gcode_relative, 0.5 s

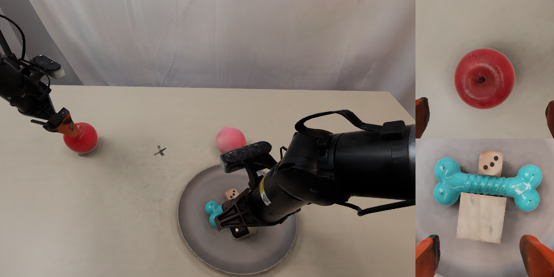R 193 -97 93, 25 10 -96, 39 -92 0, 71. L 409 334 119, 27 -21 -94, -61 -79 0, 99. Camera -16 -11 499, 70 -1 -71, 1 -100 2

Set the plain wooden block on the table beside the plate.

T1 G91 G1 X10.2 Y4.5 Z-40.5 A0.0 B0.0 C0.0 S70.2
T2 G91 G1 X0.0 Y0.0 Z0.0 A0.0 B0.0 C0.0 S99.8
